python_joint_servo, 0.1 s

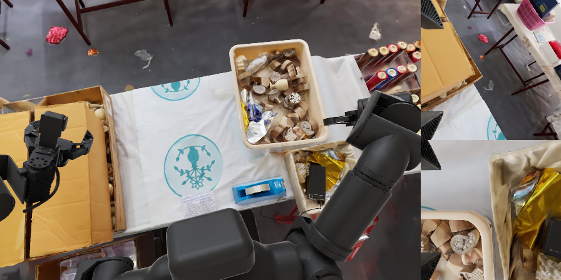R joints 50 -146 32 -80 36 -14 -41, 405 -556 129, 23 15 -96, 4 98 17, 108. L joints 38 94 73 -127 128 73 50, 443 347 407, 74 6 -67, -29 -87 -40, 107. Camera 142 -19 1119, 26 -4 -96, -16 -99 0
right.servo_j([0.879, -2.554, 0.555, -1.391, 0.622, -0.245, -0.712])
right.gripper.move(0.108)
left.servo_j([0.666, 1.647, 1.277, -2.220, 2.234, 1.268, 0.873])
left.gripper.move(0.107)

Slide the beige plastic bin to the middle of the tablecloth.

right.gripper.move(0.104)
left.gripper.move(0.108)
